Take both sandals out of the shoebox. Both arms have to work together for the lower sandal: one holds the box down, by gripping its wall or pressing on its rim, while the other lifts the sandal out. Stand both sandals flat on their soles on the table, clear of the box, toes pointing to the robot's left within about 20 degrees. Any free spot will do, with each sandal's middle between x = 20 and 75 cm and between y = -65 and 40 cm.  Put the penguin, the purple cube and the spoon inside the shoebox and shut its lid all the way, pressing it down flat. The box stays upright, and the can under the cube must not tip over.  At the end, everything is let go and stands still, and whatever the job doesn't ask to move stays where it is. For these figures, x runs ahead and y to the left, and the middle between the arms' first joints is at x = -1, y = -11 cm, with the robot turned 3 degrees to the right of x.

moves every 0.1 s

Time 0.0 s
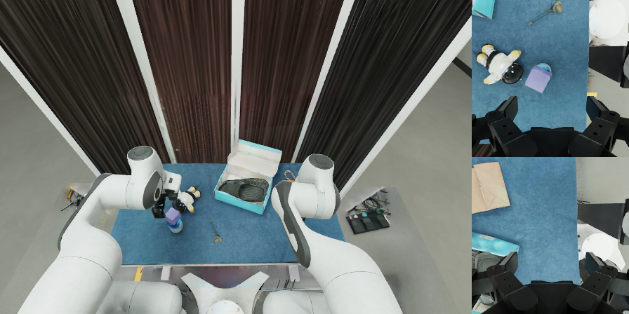C550 R562707352498600499493499400085e555621235 L434707359499600500497500400085e431621240

R494506511502501501460
R487512522505501502460
R478522536507501504460
R474526542508502505469
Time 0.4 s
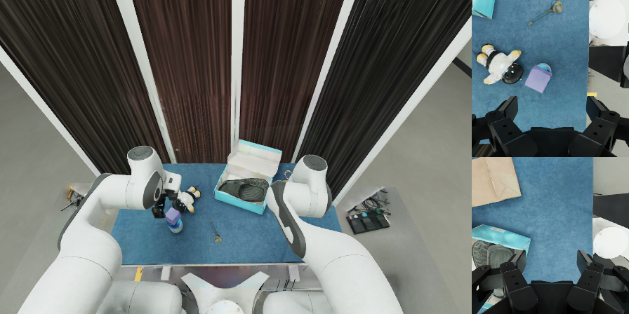C550 R555713363494600507491507401060e556618243 L434707359499600500497500400085e431621240

R472527548510503505478
R471527550510503505486
R471527550510502505495
R472527550510502505500
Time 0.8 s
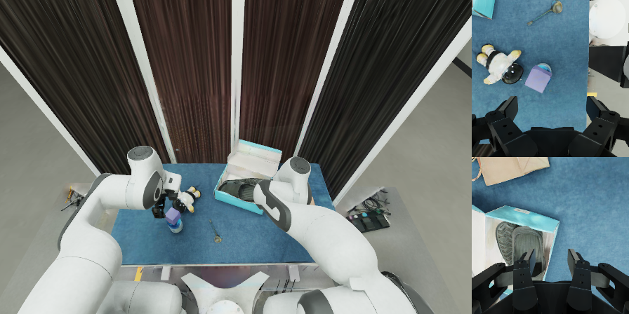C550 R545723380488597520487519403042e557614260 L434707359499600500497500400085e431621240

R471527550510502505500
R470527549510502506500
R472526549510502506500
R474525547510502505500
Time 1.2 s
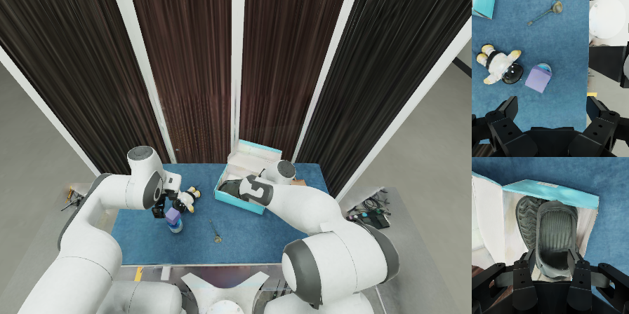C550 R531736403480591536481533408042e553615286 L434707359499600500497500400085e431621240

R479519538508502504500
R482514530506501503500
R492506515503500502500
R498502505
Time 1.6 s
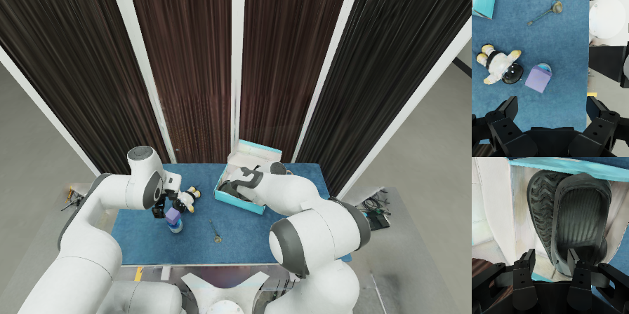C550 R525741413477587543478538410042e549619299 L434707359499600500497500400085e431621240

R502499499
hold
hold
hold
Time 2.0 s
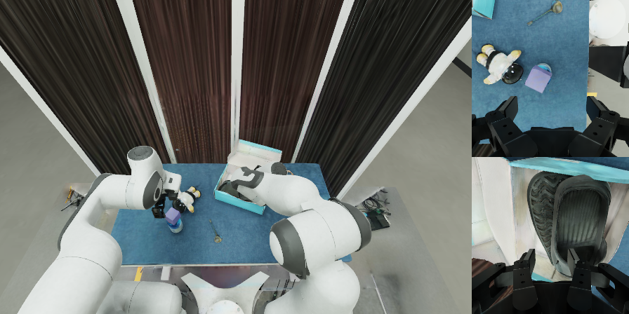C550 R525740412477587543478538410042e549620300 L434707359499600500497500400085e431621240

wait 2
R495512504
R491525508
R489535515
R491535519
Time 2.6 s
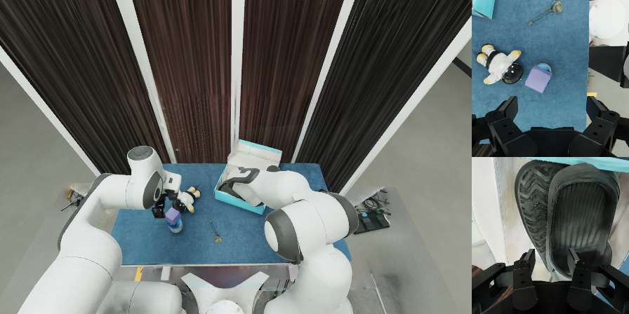C550 R521751415477588542478538410042e547624308 L434707359499600500497500400085e431621240

R493525516
R495518512
R498509506500500500460
R499503503500500500460
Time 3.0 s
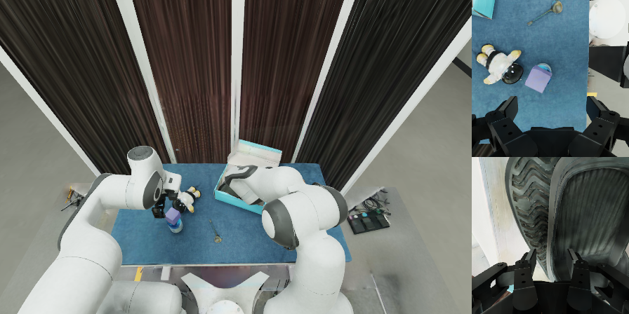C550 R520757419477588542478538410035e547629316 L434707359499600500497500400085e431621240

R500500501500500500460
R500500501500500500469
R500500501500500500478
R500501501500500500487
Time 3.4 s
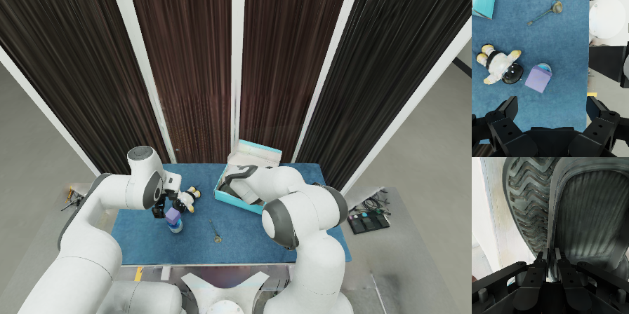C550 R520757419477588542479538410007e547629316 L434707359499600500497500400085e431621240

R500501500500500500493
R500500501501500500494
R500500501501500500494
hold
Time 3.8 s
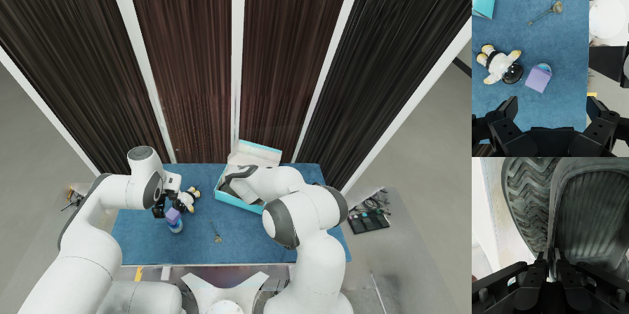C550 R520757419477587543479538410005e547629316 L434707359499600500497500400085e431621240

hold
hold
R500489501
R501478502
R501458502
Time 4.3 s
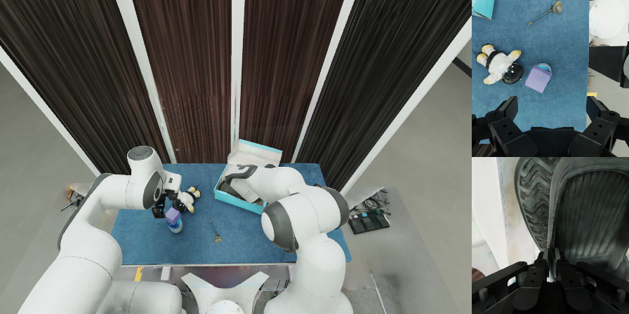C550 R520754421477587544479539411005e546628314 L434707359499600500497500400085e431621240

R501448500
R502443497
R504445494498500500495
R515470469494497503495
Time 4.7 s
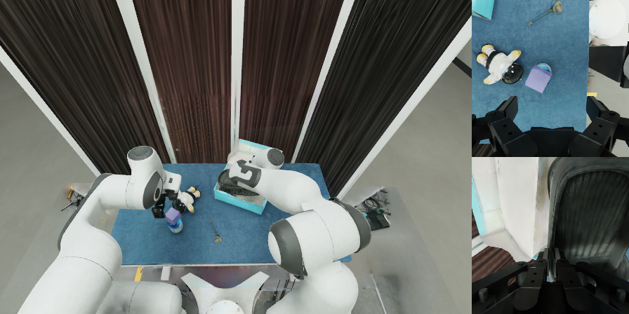C550 R521730421477587543479539410005e548619298 L434707359499600500497500400085e431621240

R525492446491493506495
R532509434491491507495
R529508439492492507495
R524510442492492508495
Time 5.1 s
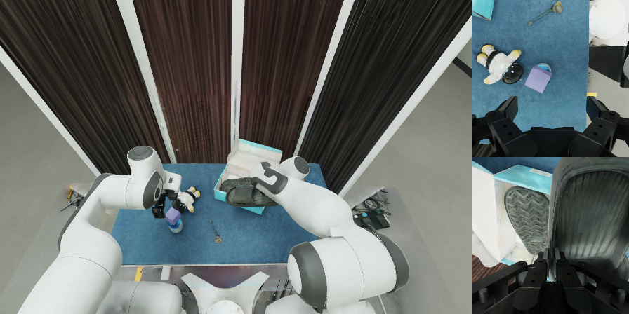C550 R532731398465589528486525404005e556614282 L434707359499600500497500400085e431621240

R526513441492492508495
R526520443493493507495
R524526445493493507495
R519540456494494505495
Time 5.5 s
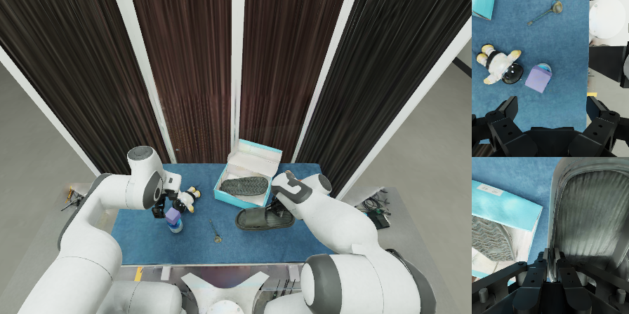C550 R545741372453587512496511401005e561614275 L434707359499600500497500400085e431621240

R515549466495495505495
R508558482497497502495
R503560493
R498549501
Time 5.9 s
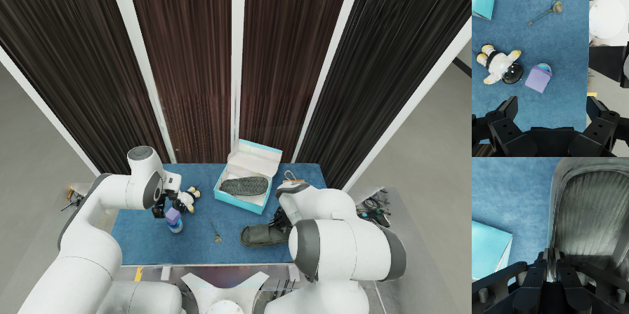C550 R549765364451587506499506400005e558617293 L434707359499600500497500400085e431621240

R497539502
R499522503
R500513501
R499505500500500501529
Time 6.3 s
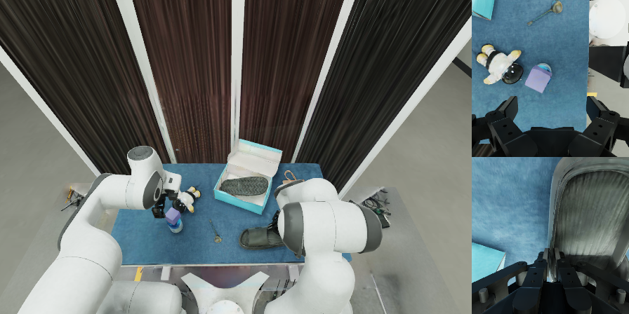C550 R549774365450587506499507400006e556621305 L434707359499600500497500400085e431621240

R499502499500500501529
R499501500500500501527
R500500499500500501519
R499500499500500500511
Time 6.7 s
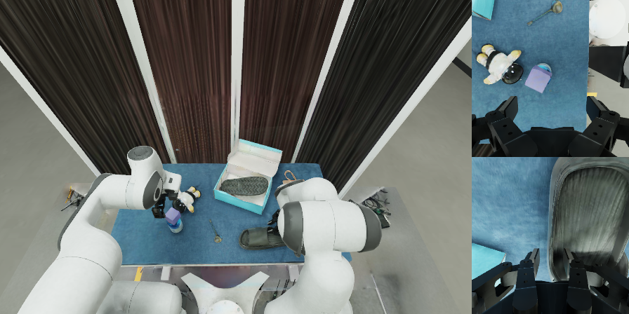C550 R549775365450586506499507400033e556622305 L434707359499600500497500400085e431621240

hold
hold
hold
hold
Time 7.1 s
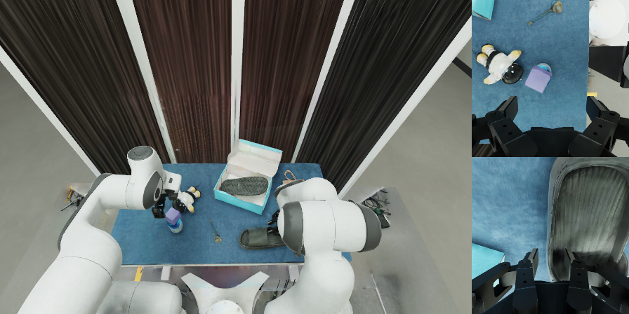C550 R549775365450586506499507400034e556621304 L434707359499600500497500400085e431621242

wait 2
R506489499 L509506510500500499500
R512478498 L519512520499500498500
R519462496 L530519531498501496500
R521454494 L533521535498501496500
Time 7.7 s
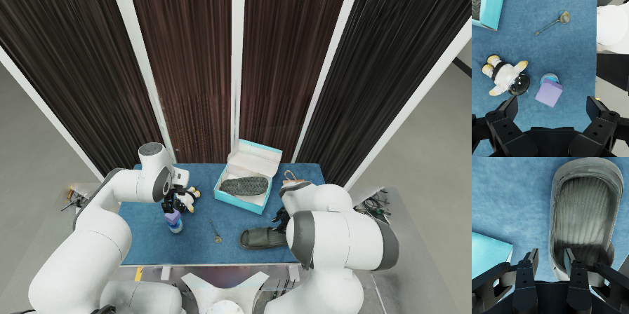C550 R553767364450586507499508400034e559618296 L441711366502600499496499400085e431617250

R503450505499503501500 L536521538498500495500
R484450516498507501500 L539523540498501495500
R464470531497510500500 L541524543498501495500
R459489538496513499500 L539524542498501495500
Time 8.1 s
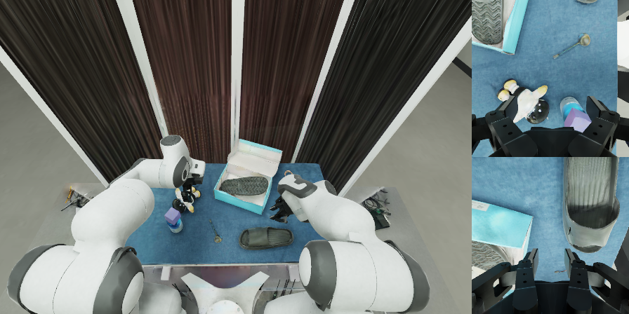C550 R546746373450586511486505401034e561614280 L458722385510599496494497400085e433614278

R457504543496515500500 L539523541498501494500
R458504544496515500500 L539523541498501494500
R469501535498511500500 L540524541498501495500
R478501525498508500500 L540524542498501495500
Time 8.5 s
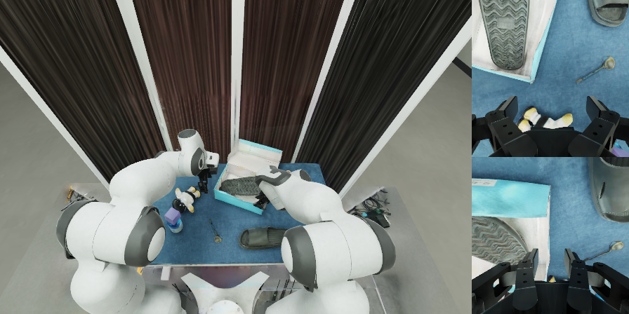C550 R529747388453587517468500405034e554616291 L474733402518598493492495400085e438618302

R491502511499504500500 L540523542498501495500
R498501504 L539524542498501495500
L537522539498501495500
L535520536498501495500
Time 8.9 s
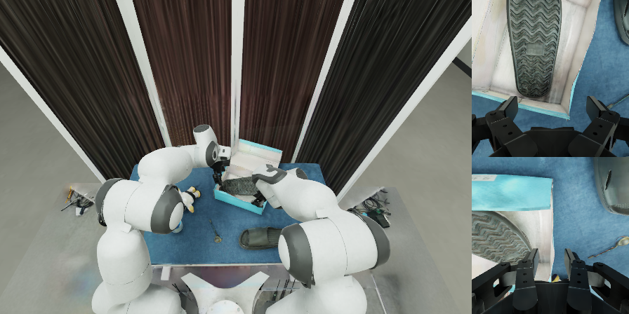C550 R528747390453587517466500406034e553617292 L490743419525596491490493401085e444628321

L528516529498500496500
L524514525498500497500
L513507513
L505501504
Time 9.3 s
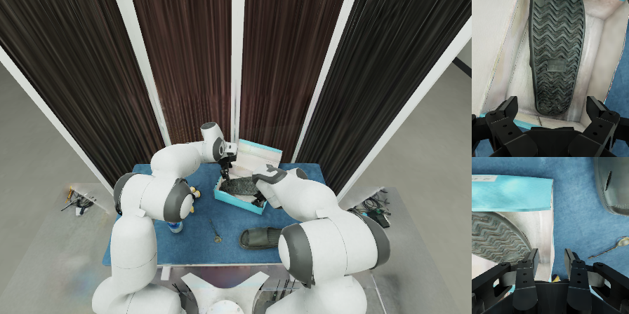C550 R528747390453587517466500406034e553617292 L498747428528595489490492401085e446637331

L499498498
L499500498
hold
hold
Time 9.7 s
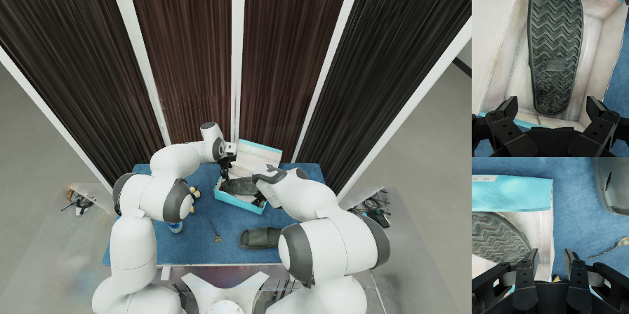C550 R528748390453587517466500406034e553617293 L497747427528595489490492401085e446637331

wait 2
R498511500 L504511501500501499500
R496521500500501500500 L507522502500502499500
R497528501 L510532504500503499500
R497525503 L510532505
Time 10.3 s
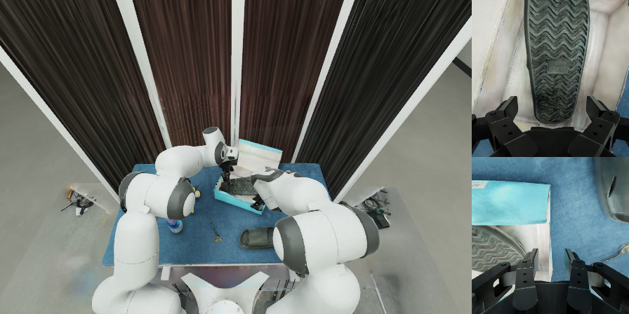C550 R527756389453587517465500406034e551619299 L500757428529595488487491401085e448641335

R499520503 L509527503499502500500
R500520502 L508525500498502500500
R500512502500500500466 L507523499497502500500
R499504503500500500466 L507522498497502501500
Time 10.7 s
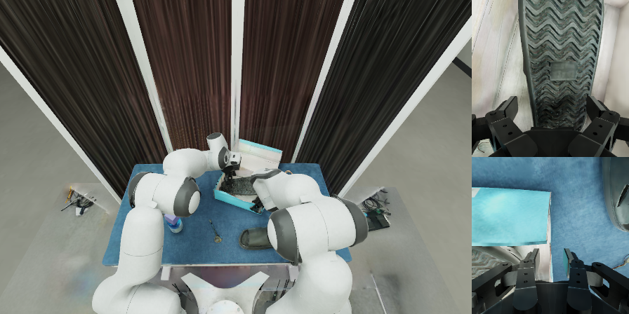C550 R527762390453587517465500406027e549622304 L503768427528595484485488402085e450649341

R499498502501501500469 L506518496495502501500
R499499500500501500477 L506516494492503501500
R499500499500500500486 L502509492488504502500
R499500500500500500494 L499504491485505503500
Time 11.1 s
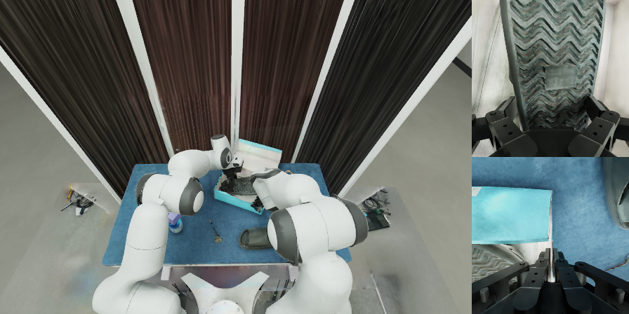C550 R527762390453587517465500406003e549622304 L505774424526592470481474405085e451657345

L497497490484505503500
L497495491484505502500
L497495492484505502500
L497494493484505503500
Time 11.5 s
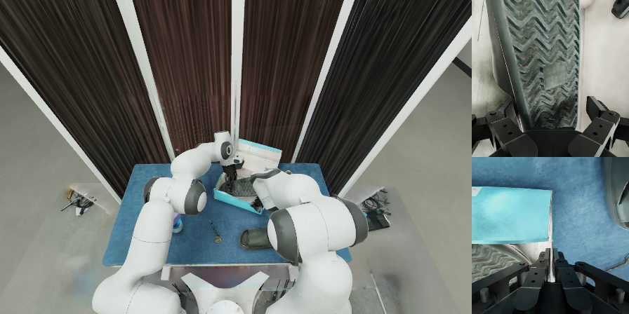C550 R527762390453587517465500406003e549622304 L503773419520582447475452416085e452670350

L498493495485505502500
L498493495487505502500
L499493499493501503460
L501492501499498504460
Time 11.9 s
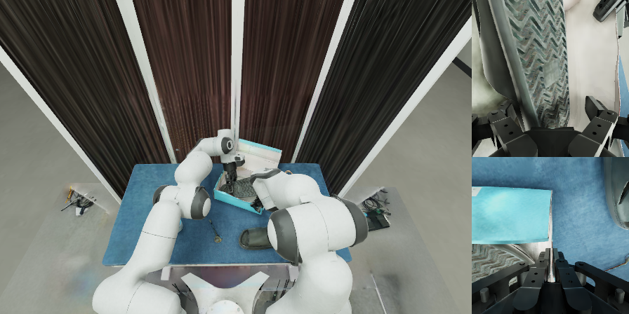C550 R527762390453587517465500406003e549622304 L503770417516574435474439425078e454686354

L501489501501497503460
L499489499501498503460
L499493500501497503460
L499493499500497503460
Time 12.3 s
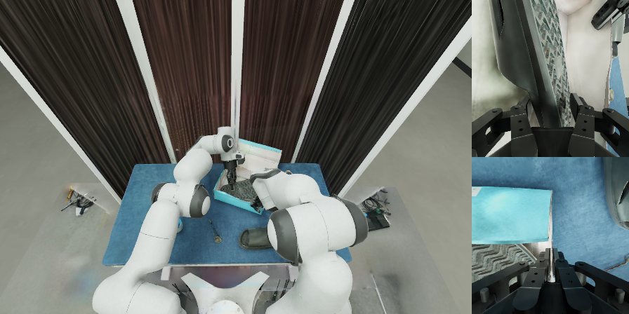C550 R527762390453587517465500406003e549622304 L503766418515576436480439423042e454681353

L500495498500499502460
L500498498500500501463
L500501499500500500471
L501500500500500500480
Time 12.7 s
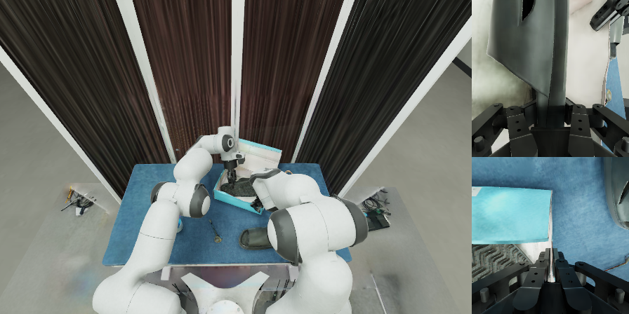C550 R527762390453587517465500406003e549622304 L503766417515576436482439423007e454680353

L500499500500500500488
hold
hold
hold
L499487500
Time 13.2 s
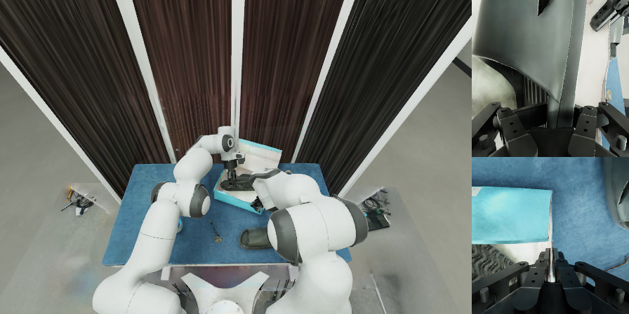C550 R527762390453587517465500406003e549622304 L503765417515576436482439423001e454679353

L497475500
L497456501
L498447500
L499441499
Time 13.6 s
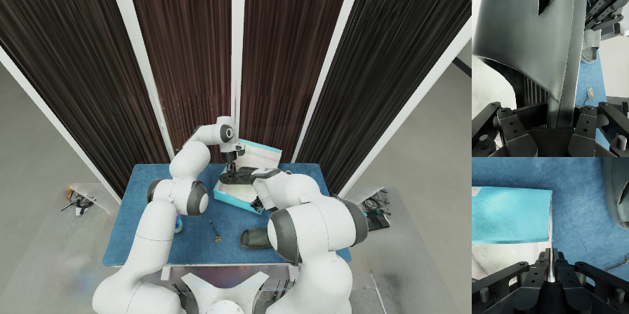C550 R527762390453587517465500406003e549622304 L502749418515576437482439423001e453673351

L499441499499499501499
L485448491499490509499
L471455484498482516499
L462469477498478520499
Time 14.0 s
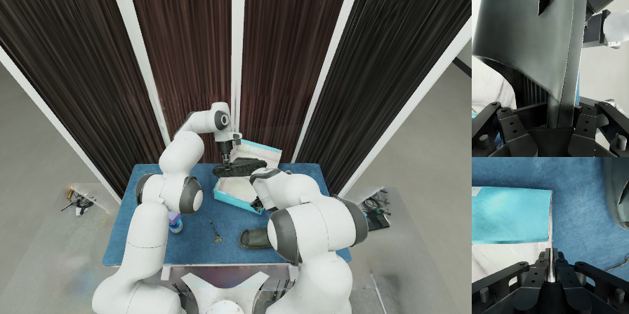C550 R527762390453587517465500406003e549622304 L493724413513577437507436423001e449656345

L463481477498477521500
L466495477499477521500
L464497477499477522500
L462496477499478522500
